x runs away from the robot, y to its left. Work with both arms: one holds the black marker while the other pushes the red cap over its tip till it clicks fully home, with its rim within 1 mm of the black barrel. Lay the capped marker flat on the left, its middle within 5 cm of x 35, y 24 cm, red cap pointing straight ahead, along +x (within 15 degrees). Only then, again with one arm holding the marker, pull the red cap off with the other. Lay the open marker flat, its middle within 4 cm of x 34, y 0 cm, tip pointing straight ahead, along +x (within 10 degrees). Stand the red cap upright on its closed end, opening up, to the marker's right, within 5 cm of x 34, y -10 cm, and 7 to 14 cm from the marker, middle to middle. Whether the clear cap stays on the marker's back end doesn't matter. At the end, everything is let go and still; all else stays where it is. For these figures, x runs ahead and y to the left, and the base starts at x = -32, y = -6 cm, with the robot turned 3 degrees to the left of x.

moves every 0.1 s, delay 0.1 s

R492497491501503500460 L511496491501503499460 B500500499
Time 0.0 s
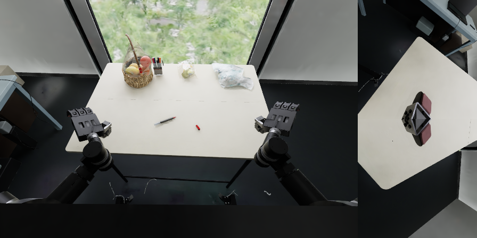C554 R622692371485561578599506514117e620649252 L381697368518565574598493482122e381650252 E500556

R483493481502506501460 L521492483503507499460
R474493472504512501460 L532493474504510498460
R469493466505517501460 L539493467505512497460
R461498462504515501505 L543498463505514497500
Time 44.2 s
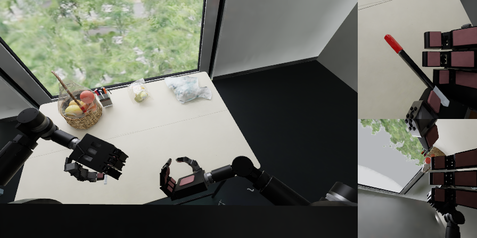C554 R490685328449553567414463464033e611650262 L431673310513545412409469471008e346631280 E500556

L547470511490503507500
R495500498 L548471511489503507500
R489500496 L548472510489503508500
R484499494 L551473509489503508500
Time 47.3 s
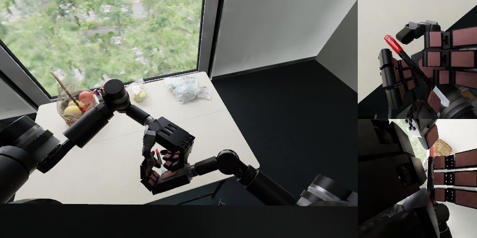C554 R472670330448553567415462464024e598647267 L485658310495503400424436502008e398621308 E500556

R498499499500500500494
R499499499500500500493
R500499500500500500494
R500498502500500500494
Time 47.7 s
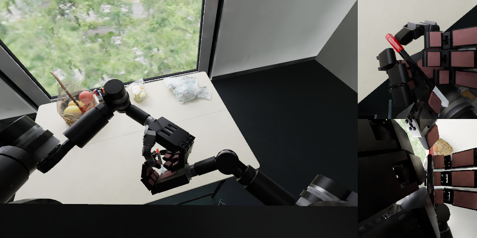C554 R471669330448553567415462465010e598647267 L485658310495503400424436502008e398621308 E500556

R500498502
R501498502
R500499502
R499501503
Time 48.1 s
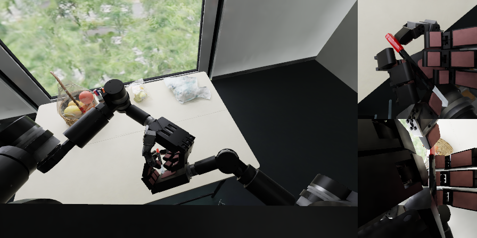C554 R472669331448553567415462464010e597646267 L485658310495503400424436502008e398621308 E500556

R498502504
R498503505
R497505508
R497506510
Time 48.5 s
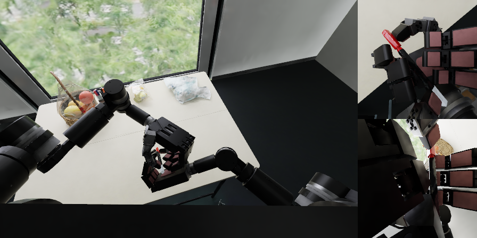C554 R471670333448553567415462464010e596645269 L485658310495503400424436502008e398621308 E500556

R497506510
R496506509
R497504507
R498503505
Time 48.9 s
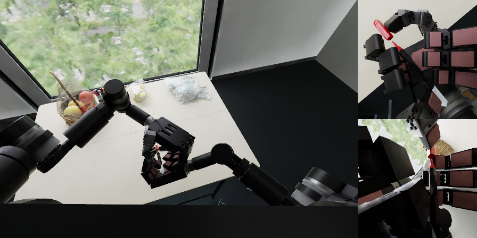C554 R470673337448553567415462465010e594644272 L485658310495503400424436502008e398621308 E500556

R499502503
hold
hold
hold
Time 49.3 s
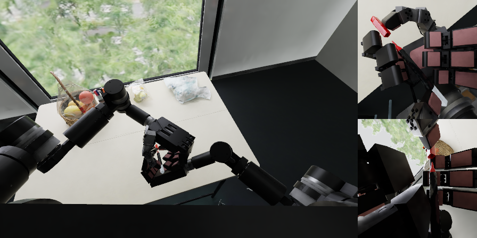C554 R469673338448553567415462465010e593643273 L485658310495503400424436502008e398620308 E500556

R497499499 L503500501
R494499498 L506501501
R493501496 L507499503
R492503495 L508497505
R493508493 L507493507
